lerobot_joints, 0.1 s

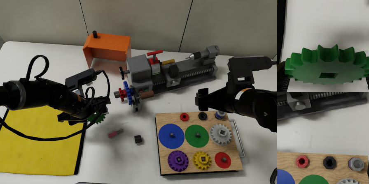R joints 12 66 -43 1 35 0, 300 -246 212, 57 14 -81, 17 -98 -5, 91. L joints -33 99 -47 -14 22 -39, 281 105 82, 21 -25 -94, 29 -91 30, 74. Camera 6 -54 708, 51 3 -86, 6 -100 0
{"right_j1.pos": 11.7, "right_j2.pos": 66.0, "right_j3.pos": -43.1, "right_j4.pos": 0.8, "right_j5.pos": 34.8, "right_j6.pos": -0.2, "right_grip.pos": 92, "left_j1.pos": -33.0, "left_j2.pos": 99.4, "left_j3.pos": -46.9, "left_j4.pos": -13.7, "left_j5.pos": 21.9, "left_j6.pos": -38.6, "left_grip.pos": 74}

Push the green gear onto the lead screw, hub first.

{"right_j1.pos": 11.7, "right_j2.pos": 66.0, "right_j3.pos": -43.1, "right_j4.pos": 0.8, "right_j5.pos": 34.8, "right_j6.pos": -0.2, "right_grip.pos": 93, "left_j1.pos": -30.4, "left_j2.pos": 99.5, "left_j3.pos": -44.3, "left_j4.pos": -2.4, "left_j5.pos": 10.2, "left_j6.pos": -27.7, "left_grip.pos": 33}
